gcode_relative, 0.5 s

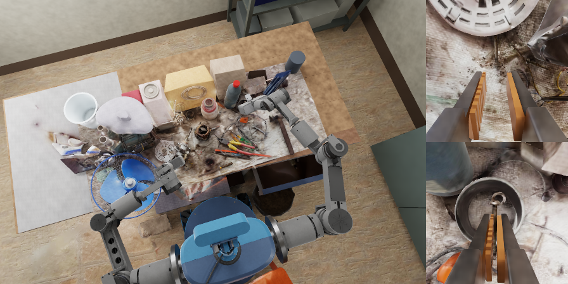R 624 -316 67, 41 7 -91, 17 -98 1, 2. L 422 145 56, 22 -3 -98, 21 -98 8, 15. Camera 175 3 1348, 23 -7 -97, -28 -96 0

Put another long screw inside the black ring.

T1 G91 G1 X0.0 Y1.2 Z-0.1 A-0.3 B-0.1 C0.1 S0.0
T2 G91 G1 X9.4 Y1.8 Z-38.4 A0.0 B0.1 C-0.1 S14.0
